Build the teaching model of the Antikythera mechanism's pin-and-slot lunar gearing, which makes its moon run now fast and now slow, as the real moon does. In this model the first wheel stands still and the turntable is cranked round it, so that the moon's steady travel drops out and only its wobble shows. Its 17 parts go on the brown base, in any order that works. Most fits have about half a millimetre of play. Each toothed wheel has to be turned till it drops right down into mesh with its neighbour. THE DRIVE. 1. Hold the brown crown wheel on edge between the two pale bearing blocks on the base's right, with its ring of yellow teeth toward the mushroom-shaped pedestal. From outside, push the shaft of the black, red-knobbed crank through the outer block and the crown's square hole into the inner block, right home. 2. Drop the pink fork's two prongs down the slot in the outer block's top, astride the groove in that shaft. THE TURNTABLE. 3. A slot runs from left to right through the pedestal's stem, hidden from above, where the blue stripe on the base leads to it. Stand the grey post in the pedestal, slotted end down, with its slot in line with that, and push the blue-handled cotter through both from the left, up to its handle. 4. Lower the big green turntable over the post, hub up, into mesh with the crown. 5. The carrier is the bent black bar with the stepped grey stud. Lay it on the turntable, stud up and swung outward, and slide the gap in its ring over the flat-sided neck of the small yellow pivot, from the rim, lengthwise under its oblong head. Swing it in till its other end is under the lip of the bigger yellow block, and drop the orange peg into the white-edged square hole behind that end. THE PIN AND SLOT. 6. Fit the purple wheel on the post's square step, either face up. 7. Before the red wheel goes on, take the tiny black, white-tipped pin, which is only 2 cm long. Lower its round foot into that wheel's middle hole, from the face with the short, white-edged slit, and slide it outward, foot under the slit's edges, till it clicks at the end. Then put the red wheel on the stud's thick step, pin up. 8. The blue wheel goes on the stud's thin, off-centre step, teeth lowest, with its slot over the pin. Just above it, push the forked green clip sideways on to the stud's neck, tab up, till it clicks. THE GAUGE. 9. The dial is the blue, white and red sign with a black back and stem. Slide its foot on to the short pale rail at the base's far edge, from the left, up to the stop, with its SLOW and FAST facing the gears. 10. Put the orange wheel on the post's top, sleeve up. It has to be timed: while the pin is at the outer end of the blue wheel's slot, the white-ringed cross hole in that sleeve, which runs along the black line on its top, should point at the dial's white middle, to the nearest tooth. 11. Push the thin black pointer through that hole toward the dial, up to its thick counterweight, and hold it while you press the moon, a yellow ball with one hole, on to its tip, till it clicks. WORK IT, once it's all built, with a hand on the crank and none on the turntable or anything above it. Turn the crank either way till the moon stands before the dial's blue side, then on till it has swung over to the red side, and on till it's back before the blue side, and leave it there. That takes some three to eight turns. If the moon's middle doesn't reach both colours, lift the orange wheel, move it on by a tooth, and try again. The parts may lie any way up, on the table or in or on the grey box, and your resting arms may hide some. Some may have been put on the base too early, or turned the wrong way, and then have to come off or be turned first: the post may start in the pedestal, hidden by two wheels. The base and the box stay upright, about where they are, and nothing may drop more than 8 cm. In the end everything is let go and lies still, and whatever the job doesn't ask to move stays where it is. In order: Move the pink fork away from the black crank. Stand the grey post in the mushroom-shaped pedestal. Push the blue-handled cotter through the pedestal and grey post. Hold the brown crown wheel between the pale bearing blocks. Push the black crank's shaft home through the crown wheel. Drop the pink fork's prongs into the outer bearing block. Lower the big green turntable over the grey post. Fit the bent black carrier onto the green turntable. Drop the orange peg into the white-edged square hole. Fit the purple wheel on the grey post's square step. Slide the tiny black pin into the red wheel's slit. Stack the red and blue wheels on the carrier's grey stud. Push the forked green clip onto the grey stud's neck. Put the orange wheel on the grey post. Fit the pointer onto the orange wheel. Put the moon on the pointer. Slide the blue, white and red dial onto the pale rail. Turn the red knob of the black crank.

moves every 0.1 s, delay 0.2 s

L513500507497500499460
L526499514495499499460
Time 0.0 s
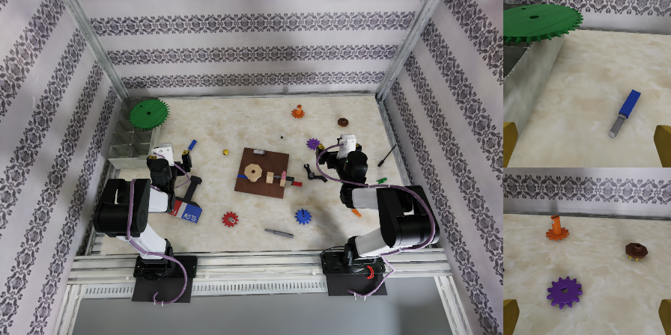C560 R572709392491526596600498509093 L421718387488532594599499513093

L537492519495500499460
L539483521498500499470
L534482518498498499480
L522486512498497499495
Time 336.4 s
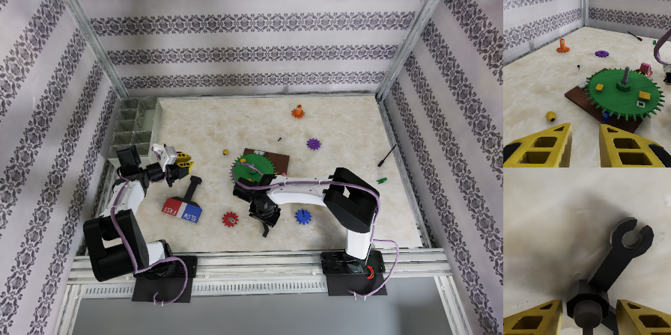C560 R509738329502600499590498455035 L449694365585521548549499413017

R499473503
R501479502
R501482502
R500482502
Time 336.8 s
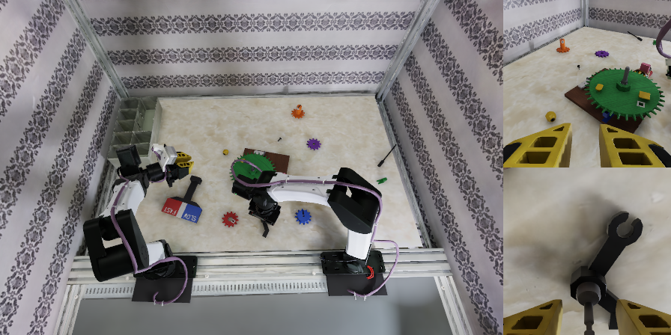C560 R509735329501600500590498455035 L449694365585521548549499413017

R499482502
R498484502
R498489501
R500497500
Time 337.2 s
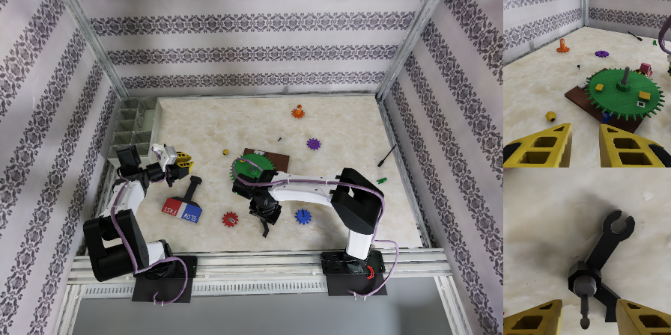C560 R508731329499600501590501455035 L449694365585521548549499413017

hold
hold
hold
hold
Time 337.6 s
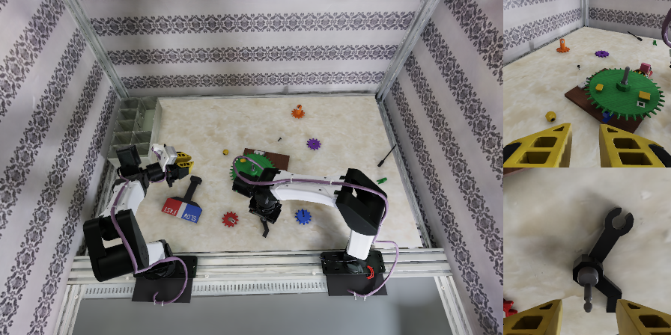C560 R509730329499600501590501455035 L449694365585521548549499413017

R502486500498499498500
R505472499497499497500
R505472499497499497500
R505468501497493501500
R506465503496486504500
R503470503496486505500
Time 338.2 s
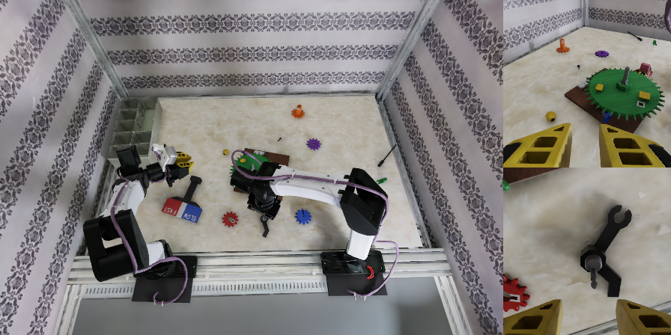C560 R508722330500600500591500458035 L449694365585521548549499413017

R504477506496483508500 L506500505491499501523
R507487506495479509500 L511500509483498501523
R509492509496476511500 L519496513476498502512
R508493510497475513500 L524495514471498502500
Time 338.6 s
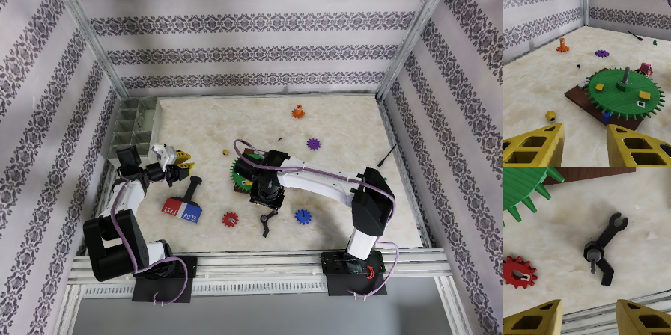C560 R510713335493600497596506473035 L451693366585524546548495413039

R507496509499473514500 L528496511468497503500
R505500508500472514500 L528498508467496505500
R503502510502472515500 L529499502466495507500
R501502512503472517500 L529499499466495508500
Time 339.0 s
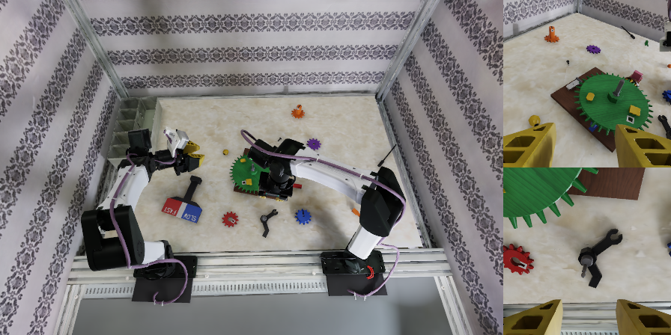C560 R514711339486599494599514492035 L460689371586535538547478414039

R501501513505473518500 L529501494467494510500
R500500514507473518500 L529502491468494512500
R500500514509473518500 L528506486469493514500
R499500514510473518500 L527508484470493516500
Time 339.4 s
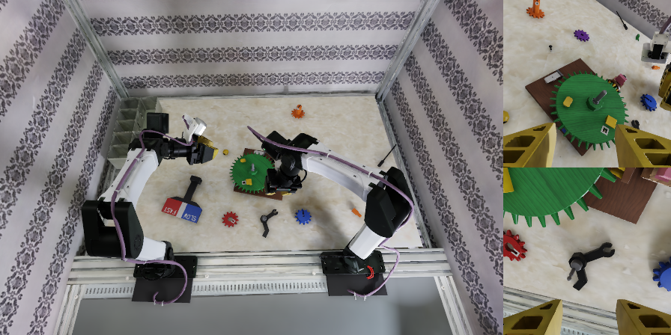C560 R518711343476597491596525515035 L472686371583549527549460422039

R499500514511474518500 L525513480471492518500
R499500514512474519500 L524516478472492519500
R500499514514474519500 L523520475475492521500
R500498514515474518500 L521523475477492523500
